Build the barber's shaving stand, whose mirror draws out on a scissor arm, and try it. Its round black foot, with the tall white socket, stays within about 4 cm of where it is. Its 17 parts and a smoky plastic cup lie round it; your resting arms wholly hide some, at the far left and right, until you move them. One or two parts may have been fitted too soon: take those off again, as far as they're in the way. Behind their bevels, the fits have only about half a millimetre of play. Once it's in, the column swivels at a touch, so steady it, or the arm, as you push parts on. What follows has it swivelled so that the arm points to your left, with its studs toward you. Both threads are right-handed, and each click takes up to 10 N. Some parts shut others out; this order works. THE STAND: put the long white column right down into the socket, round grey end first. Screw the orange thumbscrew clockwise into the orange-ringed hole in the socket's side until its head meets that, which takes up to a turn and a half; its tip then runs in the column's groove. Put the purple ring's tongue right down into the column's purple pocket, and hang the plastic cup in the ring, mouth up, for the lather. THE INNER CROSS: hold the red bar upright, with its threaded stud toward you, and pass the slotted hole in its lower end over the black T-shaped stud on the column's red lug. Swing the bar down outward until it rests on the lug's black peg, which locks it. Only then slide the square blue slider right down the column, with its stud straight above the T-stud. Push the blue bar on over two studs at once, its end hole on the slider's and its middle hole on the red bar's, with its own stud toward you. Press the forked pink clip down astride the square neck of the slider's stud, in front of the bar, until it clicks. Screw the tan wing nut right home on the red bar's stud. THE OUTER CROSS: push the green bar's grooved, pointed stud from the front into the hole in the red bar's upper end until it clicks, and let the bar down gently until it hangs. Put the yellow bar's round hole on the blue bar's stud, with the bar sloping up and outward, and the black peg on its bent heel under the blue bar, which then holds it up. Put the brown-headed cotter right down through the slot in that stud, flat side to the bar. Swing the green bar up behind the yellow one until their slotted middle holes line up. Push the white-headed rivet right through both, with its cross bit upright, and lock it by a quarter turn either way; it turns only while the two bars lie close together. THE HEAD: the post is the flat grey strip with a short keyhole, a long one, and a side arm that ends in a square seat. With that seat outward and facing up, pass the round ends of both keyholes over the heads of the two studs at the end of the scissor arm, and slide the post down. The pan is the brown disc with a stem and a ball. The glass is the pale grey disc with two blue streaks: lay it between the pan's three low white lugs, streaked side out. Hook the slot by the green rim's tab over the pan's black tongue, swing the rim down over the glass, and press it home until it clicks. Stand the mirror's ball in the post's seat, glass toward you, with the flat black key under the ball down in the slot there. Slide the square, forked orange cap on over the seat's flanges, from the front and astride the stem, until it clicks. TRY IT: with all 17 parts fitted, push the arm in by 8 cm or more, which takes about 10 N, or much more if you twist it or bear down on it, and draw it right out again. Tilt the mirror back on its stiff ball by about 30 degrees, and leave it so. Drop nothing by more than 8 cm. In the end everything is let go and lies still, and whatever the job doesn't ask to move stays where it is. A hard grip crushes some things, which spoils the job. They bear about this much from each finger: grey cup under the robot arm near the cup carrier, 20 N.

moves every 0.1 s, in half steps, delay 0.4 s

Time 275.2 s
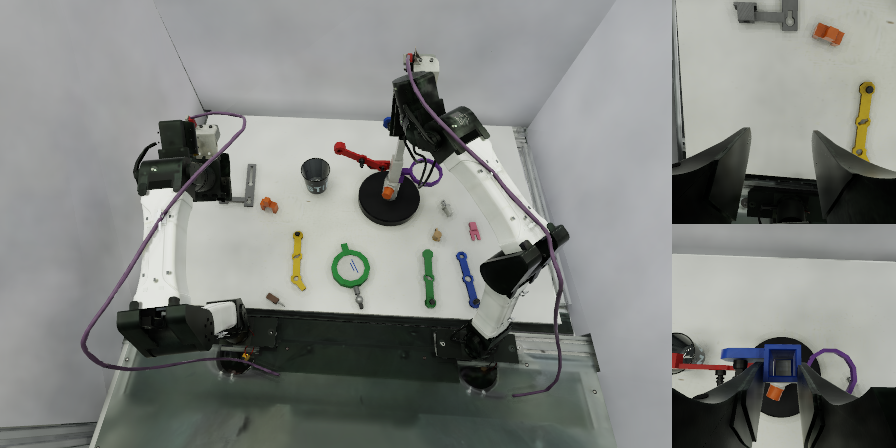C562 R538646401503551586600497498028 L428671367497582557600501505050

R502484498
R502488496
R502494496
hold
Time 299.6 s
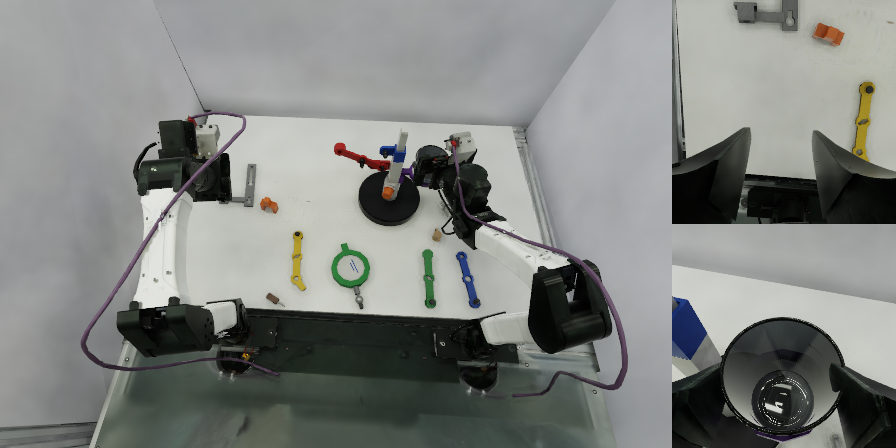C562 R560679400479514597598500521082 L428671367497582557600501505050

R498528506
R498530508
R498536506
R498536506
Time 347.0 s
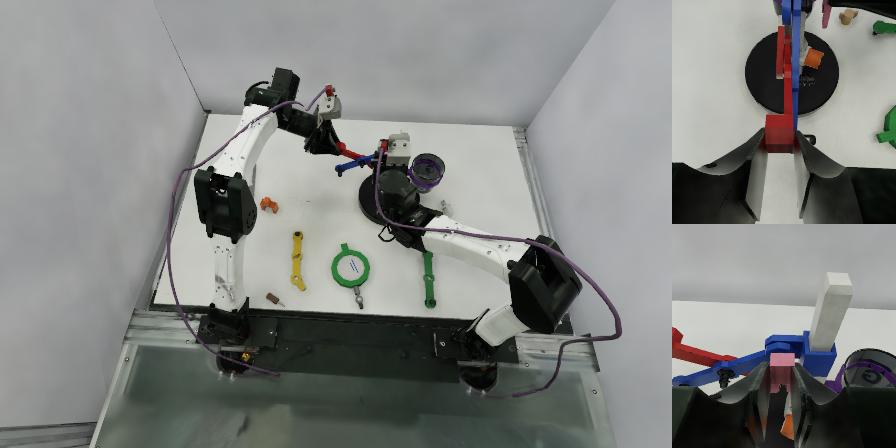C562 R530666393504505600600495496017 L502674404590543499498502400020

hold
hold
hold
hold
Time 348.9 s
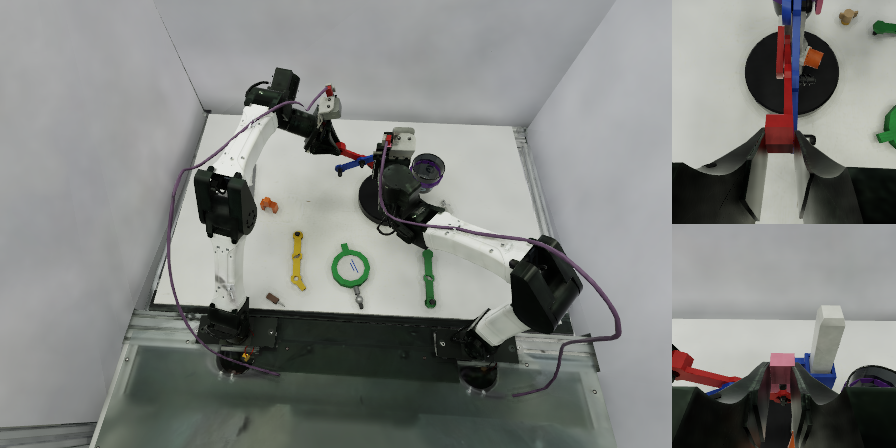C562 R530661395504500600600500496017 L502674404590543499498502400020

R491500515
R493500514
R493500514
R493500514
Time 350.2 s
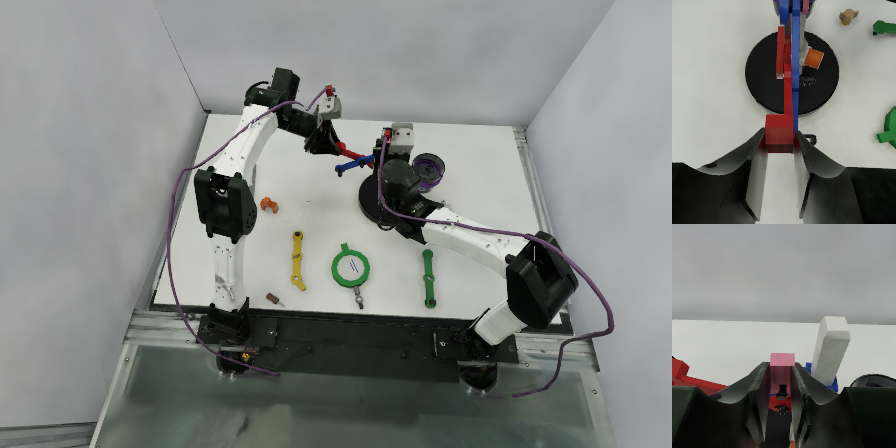C562 R530661398503501600600498497017 L502674404590543499498502400020

R500498498
R500498498
R500496498
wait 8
R500500498
R500504498
R500510498
R500514498502502500490
R502520498
R502526498
R502538498498502496490
R500548498496502494490
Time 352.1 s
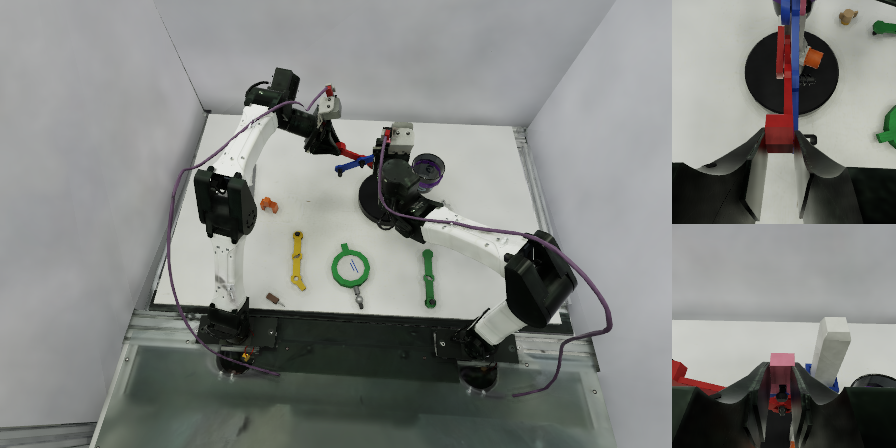C562 R530661399504501600600499496017 L502674404590543499498502400020

R502556498492502492490
R502564498489502489490
R502564498489500489490
R502568498487500487490
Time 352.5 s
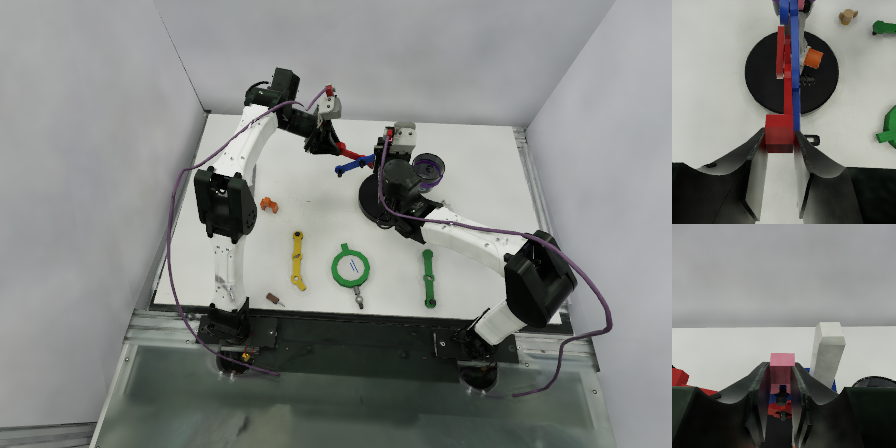C562 R530660399505498600600501495017 L502674404590543499498502400020

R502568498485500485490
R502566498485500485490
R502572498485500483490
R504578498483500481490
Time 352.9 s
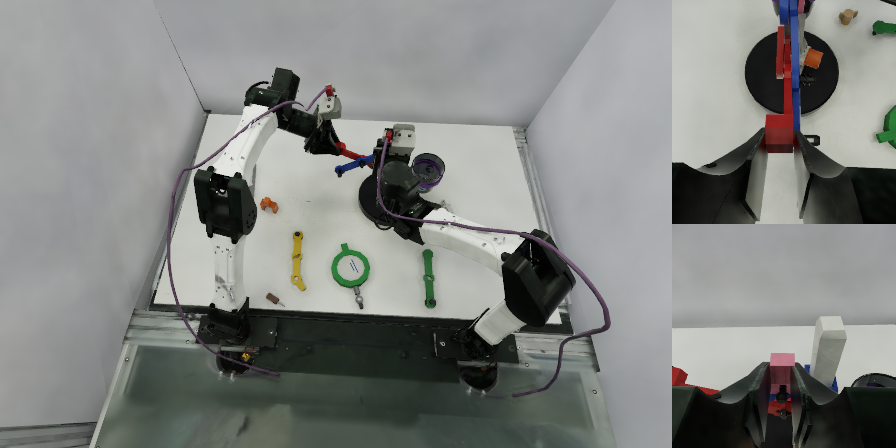C562 R530661398506498600600501494017 L502674404590543499498502400020

R504582496481500481490
R502582496481498481490
R502580496481498481490
R502580496481498481490
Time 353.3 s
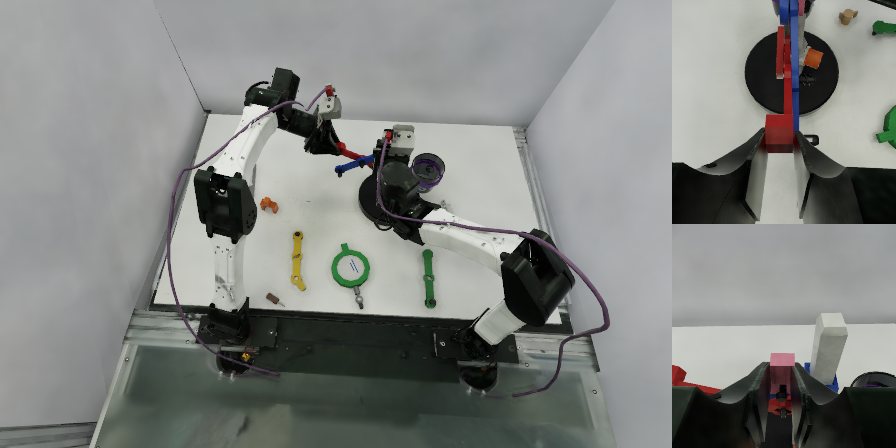C562 R530662398506498600600501494017 L502674404590543499498502400020

R502580496481498481490
R502580496481498481490
R502580496481498481490
R502574496483500481490
R504548496487500487490
R504548496487500485490
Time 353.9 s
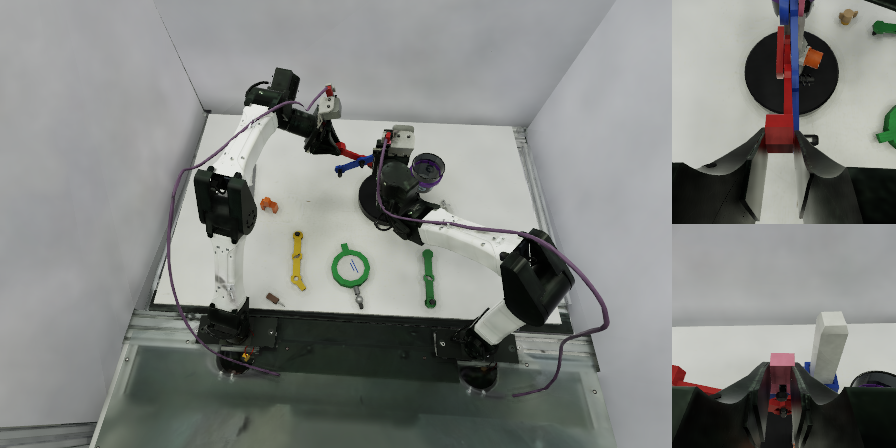C562 R530662398506499600600501494017 L502674404590543499498502400020

R506548496487500485490
R506560496483500483490
R508572494479500479490
R508582492475500475490
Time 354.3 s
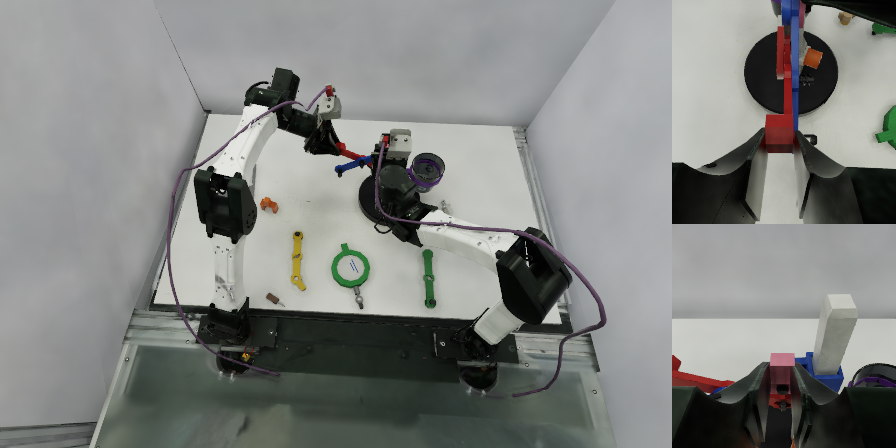C562 R530666398506500600600499494017 L501674404590543499498502400020

R510588491474500473490
R510594491472500471490
R510594491472500471490
R510600491470500472490
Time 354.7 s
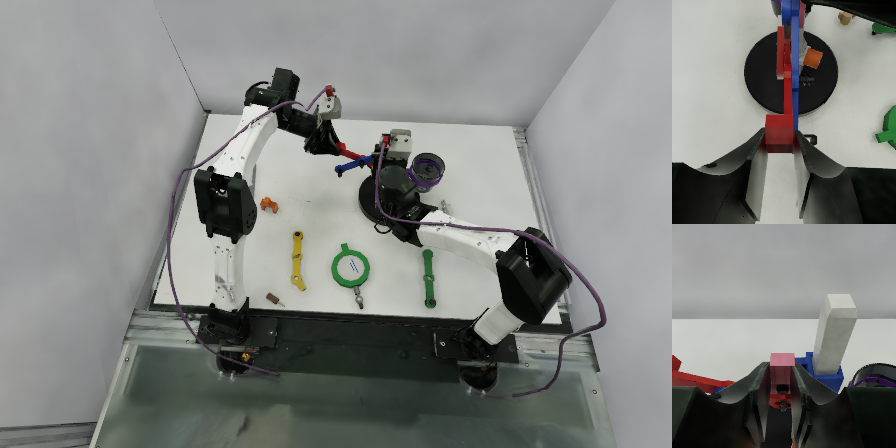C562 R530666398506500600600500494017 L501674404590543499498502400020

R511606489468500470490
R511612489466500468490
R513618489464502466490
R513618489464502466490
R513618489464500466490
R513618489464502466490
R513618489464502466490
R513618489464502466490
R511618489464500466490
R513618489464500466490
R513618489464502466490
R511618489464500466490
R511602489468500470490
R510586491473500475490
R506560494481500481490
R504534496489500489490
R502514498494500494490
R500496500500500500490
R500490500502500502490
R500480500504500504490
R500480500
R500482500
R500482500
R500482500
R500482500
R500482500
R500482500
R500482500
R500482500
R500482500
R500482500
R500482500
R500484500
R500484500
R500484500
R500484500
R500486500
R500486500
R500486500
R500486500
R500486498
R500486500
R500488500
R500488500
R500488500
R500496500502500502490
R500506500500500500490
R500506500500500500519
R500506500500500500519
R500504500500500500518
R502512498
R500518500496500496500
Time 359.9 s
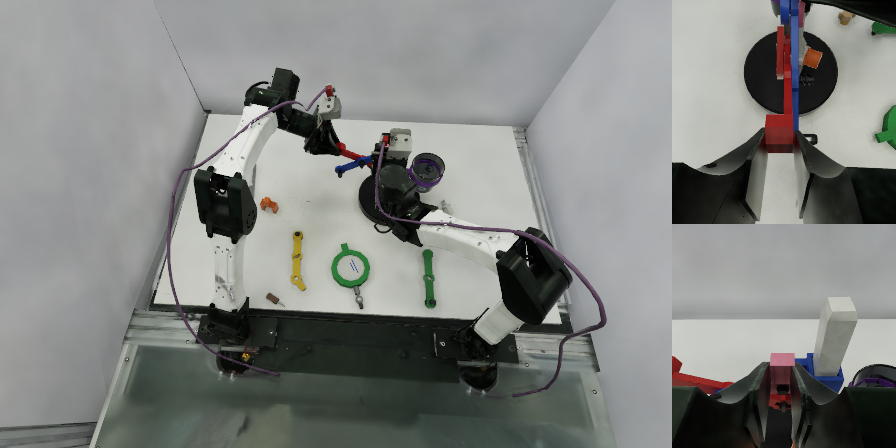C562 R530665398506500600600500494017 L501674404590543499498502400020

R502520500494500494500
R500520500494500494500
R500520494496500494500
R499518488496500496500
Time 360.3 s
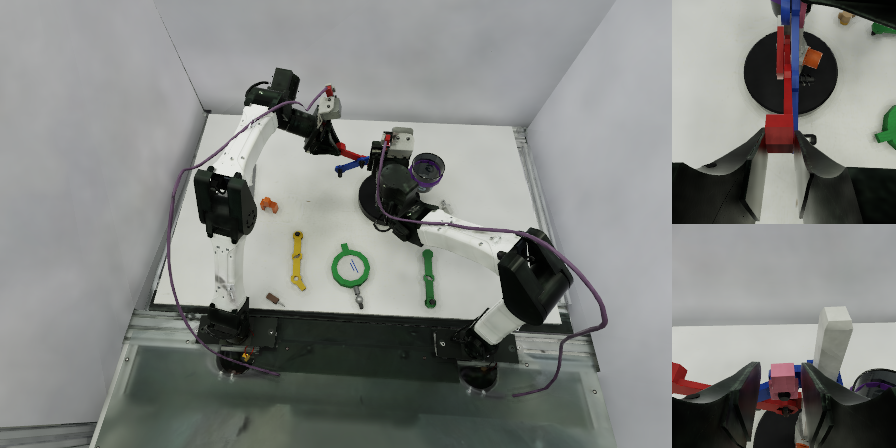C562 R530663398506498600600502494035 L501674404590543499498502400020

R499518476496500496500
R502516468496502496500
R503524440492500494510
R504530422488500495510
R516542429478502495508
R527552448470504496500
R538566466462504496500 L500500496500496500490
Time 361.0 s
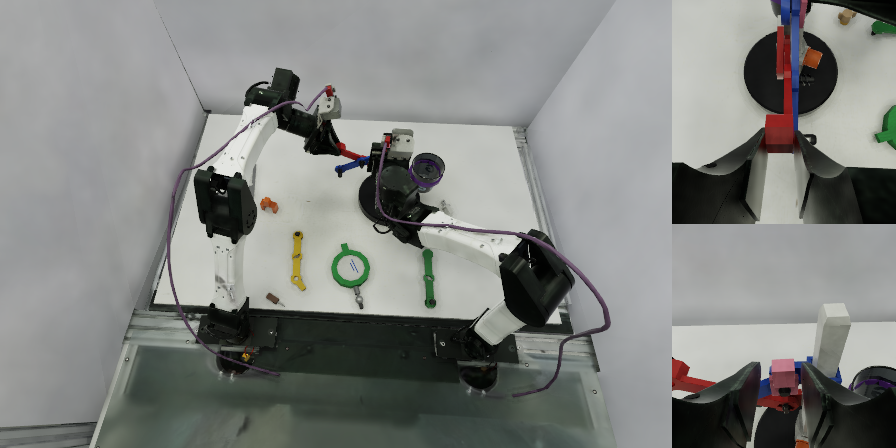C562 R529663396506498600600502494036 L501674404590543499498502400020

R542578472456504494500 L497502490500490500490
R544578471452504495500 L497504478500480500490
R544568471450504497500 L494504472500472502490
R542560468448502501500 L496504466498464504490
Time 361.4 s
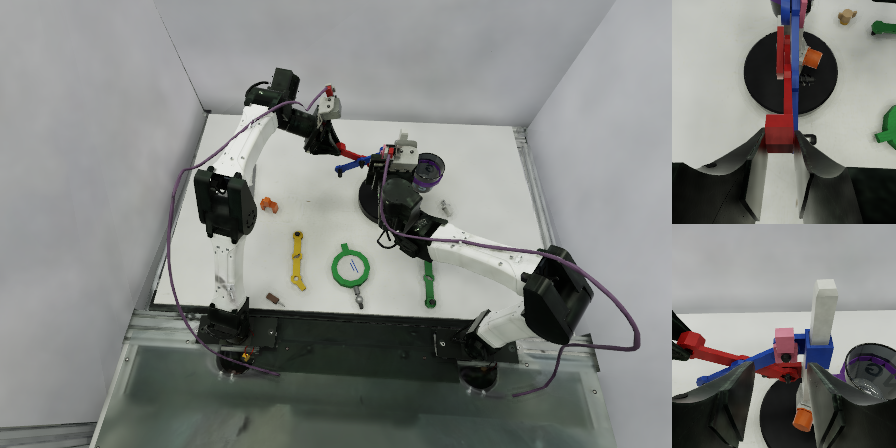C562 R530662386504503600600503496045 L501674404590543499498502400020

R544558461446500503500 L498504468496460504490
R549564453442500503500 L500504468494458502490
R553568445438500501500 L500504468494458502490
R555568441434500502500 L502504468494456500490
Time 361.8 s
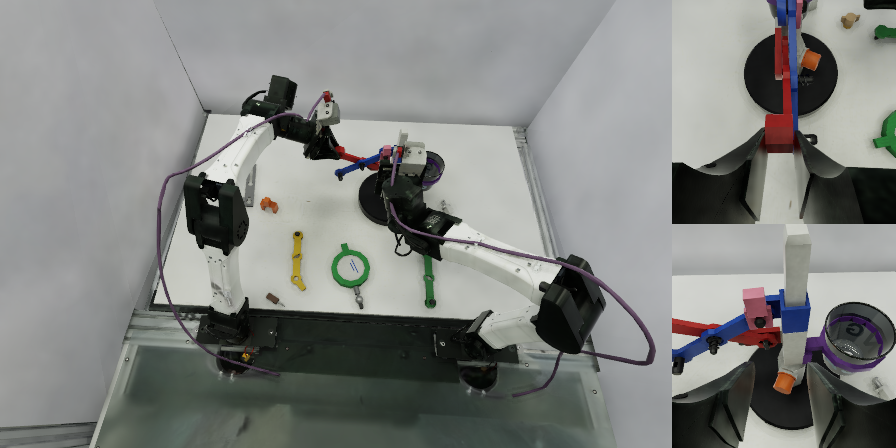C562 R536669382506522597600501494045 L501674400591542506504504400020

R555570437432500502500 L504504470494456500490
R556570433430502504500 L506504470494456500490
R556570431430500504500 L506504470494456498490
R554572433430500504500 L506506470494456498490
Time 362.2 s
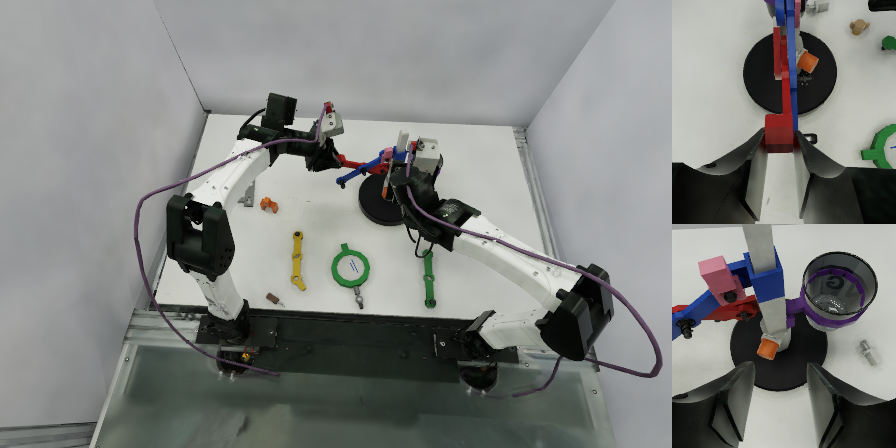C562 R542674378506543590600502492045 L502674393588543520520505402020

R552574435430500504500 L508506469496454496490
R551580441430500504500 L508506471494454496490
R549588447428498504500 L510506471496456496490
R548598457426498504500 L503504486496466496490
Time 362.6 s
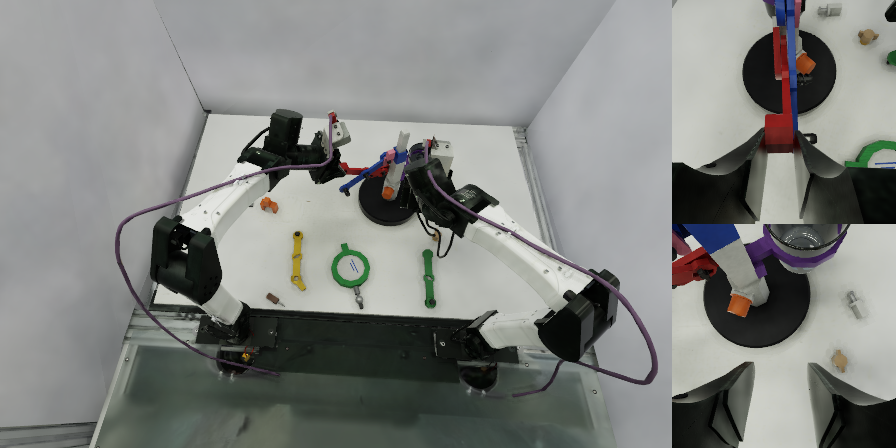C562 R550680372506564577600502490045 L504674388584544533535504406020

R548600465426496504500 L498506496496476496490
R543600476432494504500 L492506506496484496490
R539596482438492505500 L490506509496488496490
R529582484448492505500 L490506509498490496490
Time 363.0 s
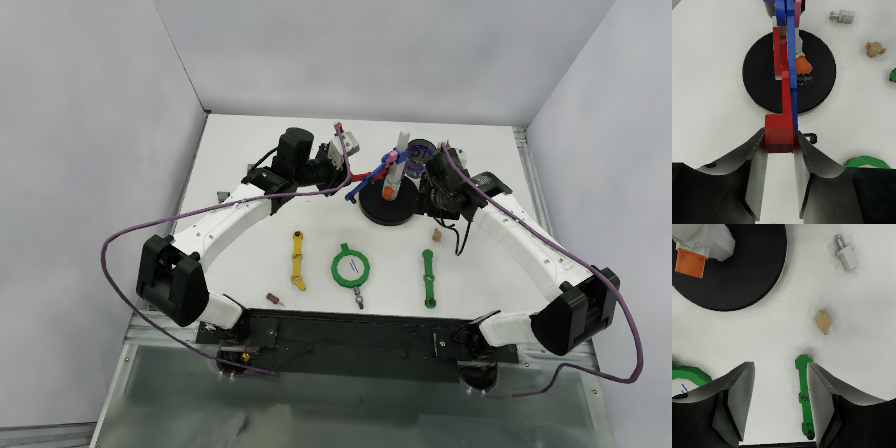C562 R560689366505585553599503486045 L507674381575544549553504415020

R524568491456492504500 L489506511498490498490
R518556495464494504500 L491504511500492498490
R514548497470496504500 L491504511500492500490
R514544493472496504500 L491504511500494500490
